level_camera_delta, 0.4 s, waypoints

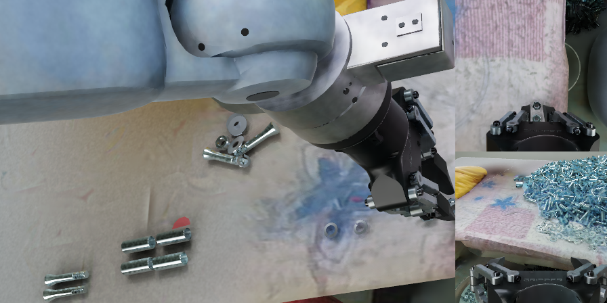R 106 600 183, -19 58 79, 98 3 21, 103. L -238 696 346, 0 100 0, -5 0 -100, 22. Camera 710, -47 74 48, 84 54 0

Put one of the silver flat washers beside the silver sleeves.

L502486499500500500498
